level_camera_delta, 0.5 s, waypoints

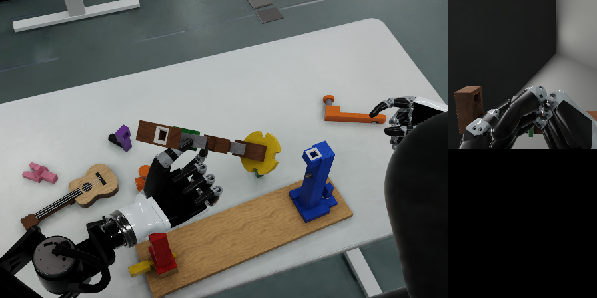R 243 583 465, -93 -37 -3, -18 37 91, 44, tips -47 117 180, -50 181 196, -52 124 145, -72 130 134, -91 136 124. L -40 563 412, 27 -67 69, 56 69 46, 27, tips 51 112 185, 55 176 196, 55 125 144, 76 130 135, 96 133 126. Camera 858, 0 82 58, 100 0 0

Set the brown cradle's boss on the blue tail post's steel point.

R476484482488493510497 L488480500507497488473t500500500i500500500
